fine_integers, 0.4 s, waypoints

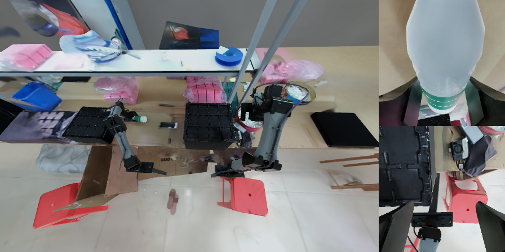R 272 -408 1168, 46 -2 -89, -2 -100 1, 87. L 488 547 788, 18 -10 -98, 98 -3 18, 56. Camera -83 -80 1740, 46 5 -88, 5 -100 -4
27170,-40798,116842,30413,-248,7383,8654,48753,54664,78808,21237,20401,837,5596

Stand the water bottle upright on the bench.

27073,-40697,116770,30345,-386,7377,8695,48572,54256,86608,21315,20432,802,1464
